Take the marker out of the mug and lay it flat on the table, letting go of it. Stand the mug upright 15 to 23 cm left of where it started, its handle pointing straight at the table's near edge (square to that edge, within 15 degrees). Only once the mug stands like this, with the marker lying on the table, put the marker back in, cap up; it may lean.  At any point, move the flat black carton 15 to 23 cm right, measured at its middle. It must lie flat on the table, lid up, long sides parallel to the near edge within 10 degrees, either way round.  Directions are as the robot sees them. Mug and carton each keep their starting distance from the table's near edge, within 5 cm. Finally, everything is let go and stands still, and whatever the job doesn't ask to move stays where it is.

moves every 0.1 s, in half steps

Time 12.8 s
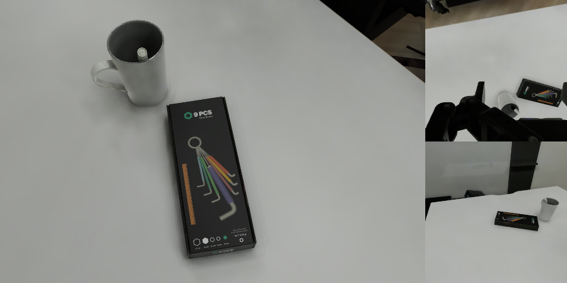C564 R529521406508599488548486413088e632465464

R487520484499490502500
R475538469498480506500
R450574440496462511500
R430602418497448514500
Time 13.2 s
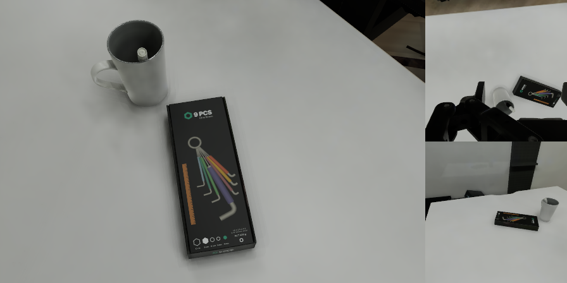C564 R525527401505599488558487419088e629464463

R418622405494440515500
R412630398494436515500
R408630399492434516500
R408628397488434515500
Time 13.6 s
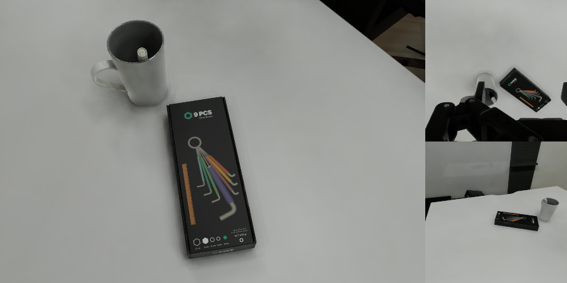C564 R514546387500599485581491442088e616460456

R409626395487434512500
R407626396485434511500
R403626395485434511500
R397624393485434511500
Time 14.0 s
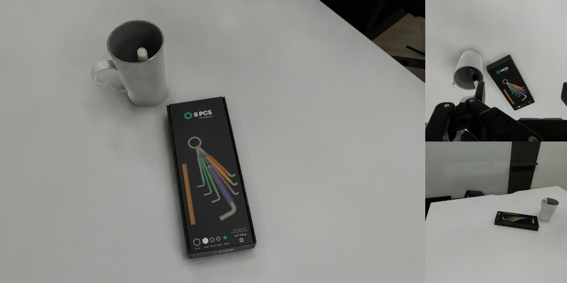C564 R503565372501597476596492472088e600459442

R392624391485434511495
R388626389484434513495
R385626390485434511495
R385628390485436511500
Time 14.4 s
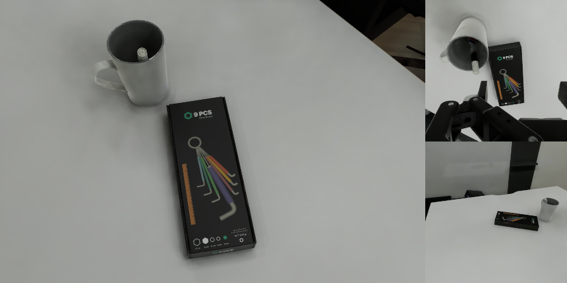C564 R491583358506595469600496505083e583465422

R396616397485442507500
R409604408485448505500
R427578428487460501500
R443552442487470500500
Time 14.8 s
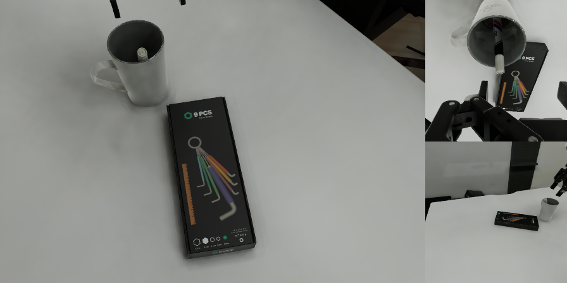C564 R480599347511594466596499529082e569477408

R460524459490480498500
R475502471492488499500
R484492479494492498500
R492488482494494498500
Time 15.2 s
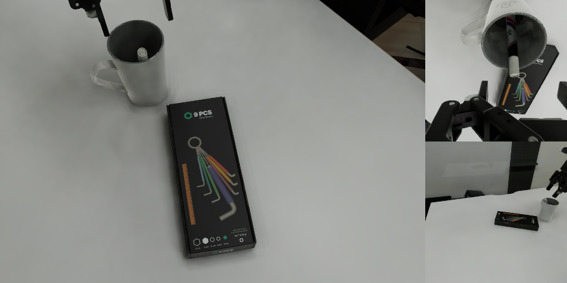C564 R477602344512593466594500534082e564481405

R495490485494496498500
R493492489494496498500
R495496492
R496500494
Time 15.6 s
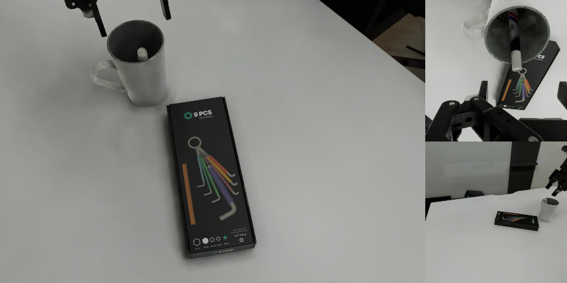C564 R477601343513592464594500535082e564481406

R497502497
hold
hold
hold
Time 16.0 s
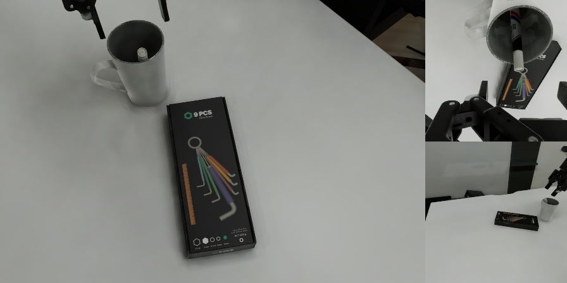C564 R476601342514592463594500535082e563482405

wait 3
R503514499
R503532499
R503546497
R501554498
R497550497
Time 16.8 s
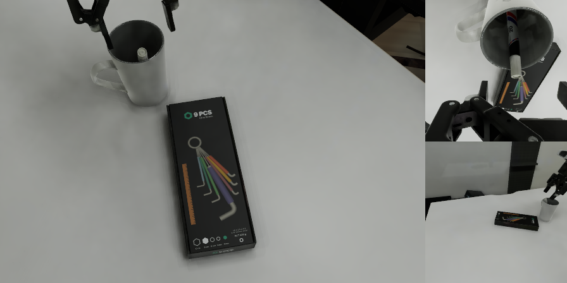C564 R478607342516592463593498536082e562484404

R493542497
R489526496500502504485
R488514498500502506485
R488506498500502506474
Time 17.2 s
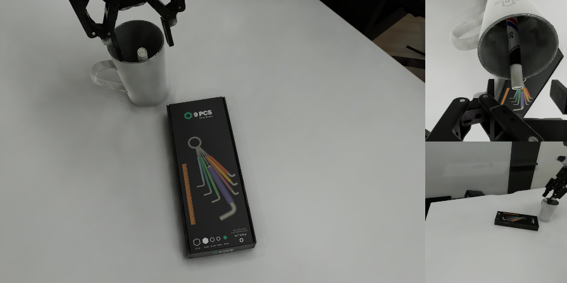C564 R478611342516592464593498536067e560486403

R487504500500502506484
R489504500500502504471
R489504500500502504481
R492504499500500504460
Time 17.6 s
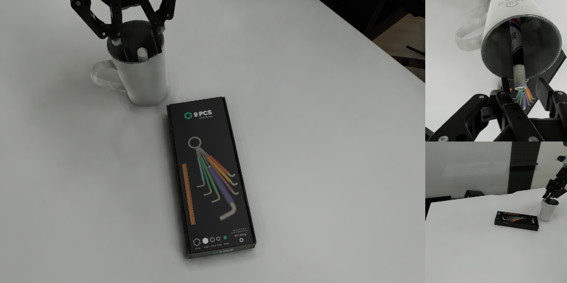C564 R477611342515592463594499535038e560486403

R496504500501500503463
R498504499501500503463
R499502502502500501473
R501500503502500501484
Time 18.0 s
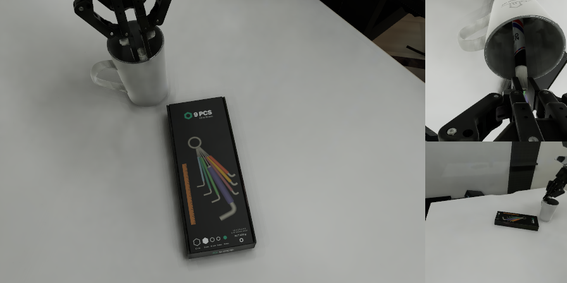C564 R477611341514592463594500535014e560486403

R501500503500500500487
R501500503500500500487
R501500503500500500487
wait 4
R502478501
R501456498
R500424496
R502396494
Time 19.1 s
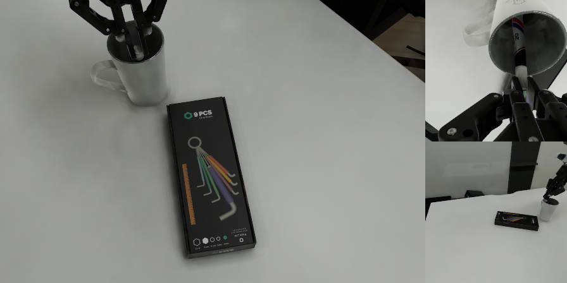C564 R476608341512592463593502536014e561485404

R509366493
R515348493502502494490
R519350494505502493490
R522362498505502493490
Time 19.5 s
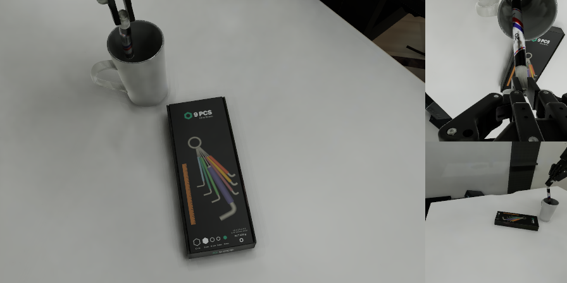C564 R475588338512592462593503536014e566478408

R522394500505502493490
R521422501505502493490
R518454504507504494490
R517476506507504494490
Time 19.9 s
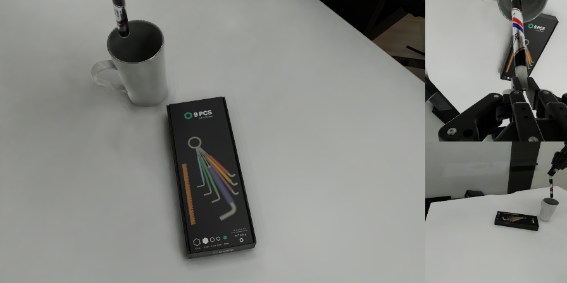C564 R476577338512591461593503536014e569475411

R515486506507502494490
R515490506507502494490
R515490506507502494490
R515488506507502494490
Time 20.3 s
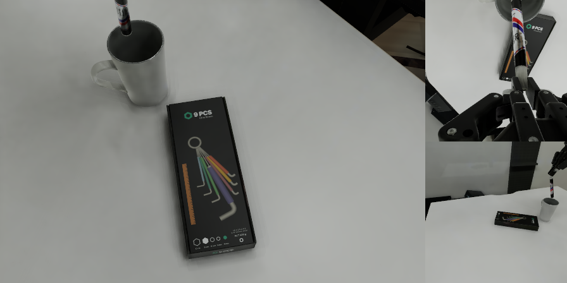C564 R476577338513592463593502536014e569475411

R511488504504502495490
R506488502
R504492501
R501496503
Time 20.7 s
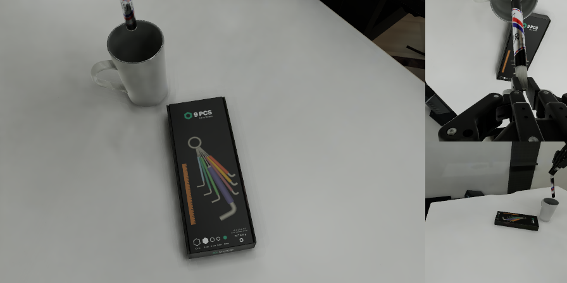C564 R477576338514592464594500535014e570474411

hold
hold
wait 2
R526502493511504504490
R552502487522508508490
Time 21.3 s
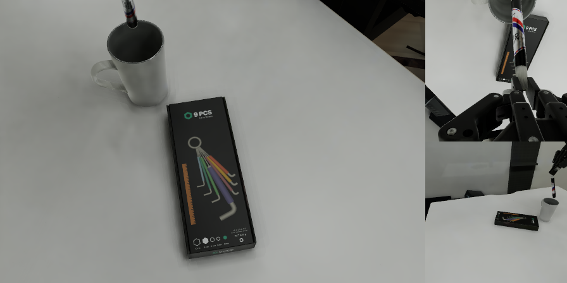C564 R478576339514593467594499535014e571474411

R600516473541516516490
R636528463556522521490
R661550458564526524490
R667566458566526525490
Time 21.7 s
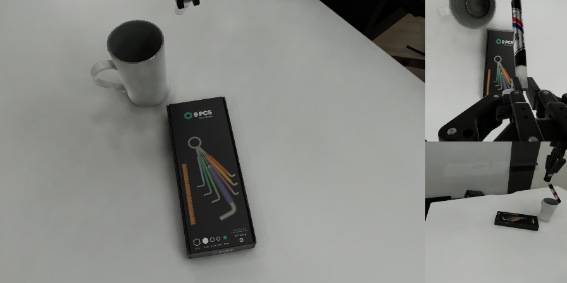C564 R498580333504600497597497525014e581471407

R656588465562526521490
R643604473562526517490
R624622478562524513490
R608638474560524510490
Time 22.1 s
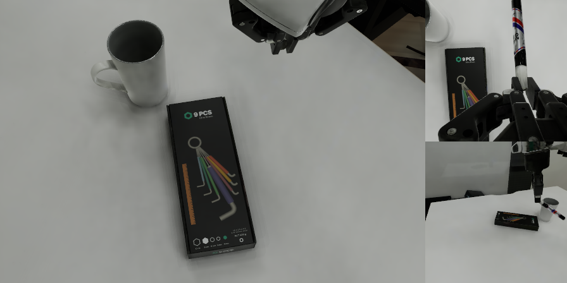C564 R524593329498595530599498511014e588476396

R591652468557520509490
R583664461554518505490
R572668461548516503490
R566666461542514503490
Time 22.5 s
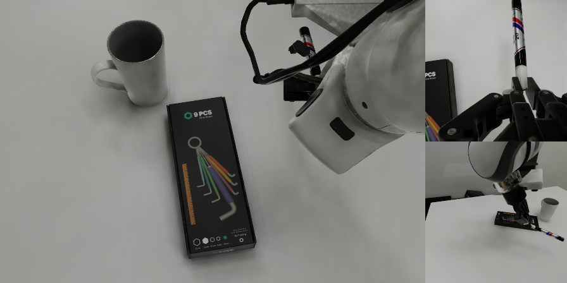C564 R539614327499584555600500502014e590492378

R557654462534512500490
R552642464529512498490
R538618467518510496490
R526598471510508495490
